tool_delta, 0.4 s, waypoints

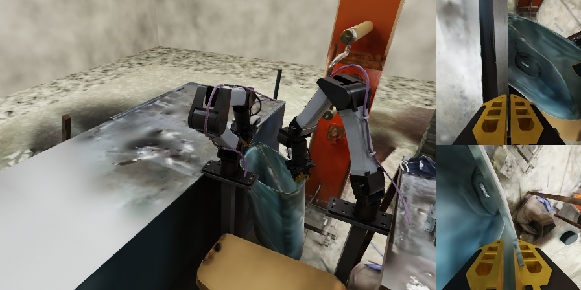R 335 726 894, 18 98 -1, 98 -18 7, 11. L 110 595 977, 16 95 28, 85 1 -53, 2. Camera 1413, 0 53 85, 100 0 0

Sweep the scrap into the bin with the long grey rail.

R503498498502502500489 L499500470499508497498
